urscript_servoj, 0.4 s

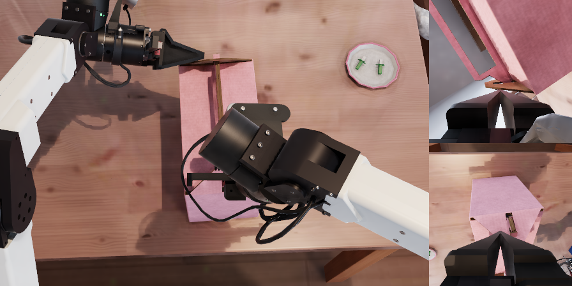R joints 56 94 87 -64 11 55, 228 -19 205, 33 17 -93, -1 98 17, 0. L joints -13 122 97 -28 70 -8, 437 37 196, -2 -96 -26, 49 22 -84, 0. Camera -2 29 885, 39 -2 -92, -4 -100 0
servoj([0.9742, 1.6467, 1.5134, -1.1253, 0.1944, 0.9621]) # right
rq_move(255) # right
servoj([-0.2355, 2.1282, 1.6962, -0.4965, 1.2292, -0.1358]) # left
rq_move(255) # left

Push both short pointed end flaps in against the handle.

servoj([0.9682, 1.6521, 1.5086, -1.1069, 0.1848, 0.9440]) # right
servoj([-0.2411, 2.1153, 1.6849, -0.4906, 1.2221, -0.1466]) # left
